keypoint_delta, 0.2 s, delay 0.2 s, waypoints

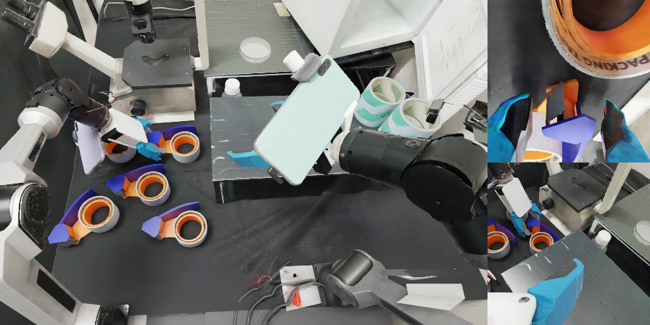R 49 404 280, -55 58 60, 61 -22 76, 110. L -215 690 423, 33 91 26, -45 -9 89, 61. Camera 714, 6 88 47, 100 -7 0

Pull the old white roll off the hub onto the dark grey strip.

R498492513507514492501498504 L498433478513495486484493554
